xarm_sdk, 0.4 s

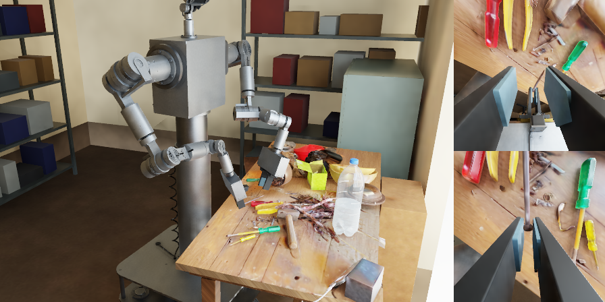R 278 -41 85, 20 25 -95, 74 -67 -2, 9. L 337 60 146, -19 -29 -94, 82 -58 1, 30. Base. Camera 996 -1389 879, -47 81 -34, 86 50 0
right.set_servo_cartesian([277.7, -41.3, 85.5, -178.9, -18.7, 47.5])
right.set_gripper_position(96)
left.set_servo_cartesian([336.9, 59.8, 146.3, 179.6, 20.2, 54.7])
left.set_gripper_position(310)
base.move(0.0, 0.0, 0.0)

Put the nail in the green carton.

right.set_servo_cartesian([279.4, -32.6, 86.4, -180.3, -19.5, 54.9])
right.set_gripper_position(0)
left.set_servo_cartesian([334.3, 49.0, 147.1, 179.6, 21.1, 54.6])
left.set_gripper_position(313)
